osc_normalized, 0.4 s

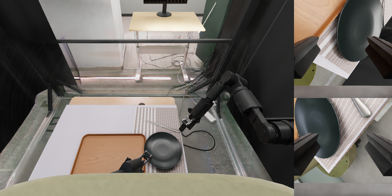R 520 -210 92, -28 45 -85, 44 -72 -53, 66. L 337 7 90, 45 -41 -80, 60 -53 60, 67. Base. Camera 120 0 787, 67 0 -74, 0 -100 0

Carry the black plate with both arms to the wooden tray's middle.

[-0.042, 0.035, -0.060, -0.001, 0.000, 0.009, 0.11, 0.014, -0.024, -0.056, -0.002, 0.008, 0.018, 0.11, 0.000, 0.000, 0.000]
